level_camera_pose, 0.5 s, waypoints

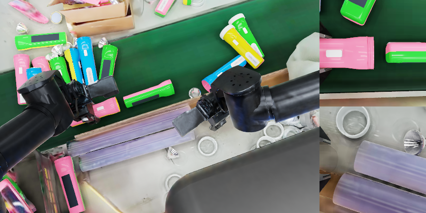R 147 883 239, 0 100 0, -55 0 84, 48. L -211 918 268, 17 98 6, 32 0 -95, 43. Camera 916, 0 95 30, 100 0 0
R537721310500600500445500584048 L447730317517598506532500405043

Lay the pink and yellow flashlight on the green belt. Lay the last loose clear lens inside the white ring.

R537721310500600500445500584043 L448723317517598506532500405055
